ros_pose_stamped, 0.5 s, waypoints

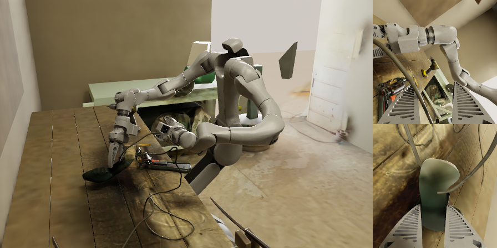R 357 126 97, 24 48 -84, 68 54 50, 57. L 129 120 270, 19 -97 -11, -50 -20 84, 86. Base. Camera 421 1593 829, -25 -90 -34, -96 27 0
right_pose: {position: {x: 0.3565, y: 0.1261, z: 0.0973}, orientation: {x: 0.392, y: 0.877, z: 0.279, w: 0.013}}
right_gripper: {position: 0.0574}
left_pose: {position: {x: 0.1294, y: 0.1201, z: 0.2698}, orientation: {x: 0.733, y: -0.136, z: 0.246, w: 0.619}}
left_gripper: {position: 0.0860}
base: {forward: 0.0000, left: 0.0000, turn_left: 0.000}

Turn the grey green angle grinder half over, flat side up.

right_pose: {position: {x: 0.3848, y: 0.1476, z: 0.0524}, orientation: {x: 0.437, y: 0.874, z: 0.205, w: 0.047}}
right_gripper: {position: 0.0180}
left_pose: {position: {x: 0.1298, y: 0.1198, z: 0.2717}, orientation: {x: 0.732, y: -0.137, z: 0.248, w: 0.619}}
left_gripper: {position: 0.0848}
